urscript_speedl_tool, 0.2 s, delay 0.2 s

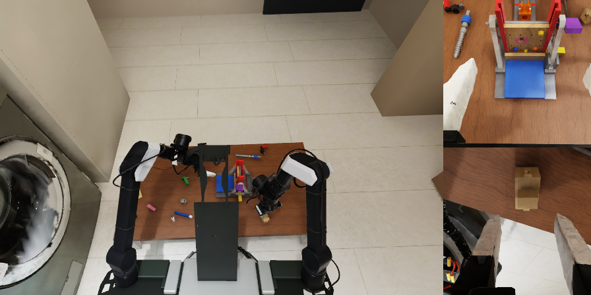R 178 1082 392, -1 100 1, 91 0 42, 47. L -57 960 572, 89 46 1, 1 0 -100, 100. Camera 1455, -2 82 57, 100 2 0

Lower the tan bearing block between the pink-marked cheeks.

speedl(in_tool([0.000, 0.003, 0.002, 0.00, 0.00, 0.00]), a=5) # right
rq_move(135) # right
speedl(in_tool([0.000, 0.000, 0.000, 0.00, 0.00, 0.00]), a=5) # left
rq_move(0) # left
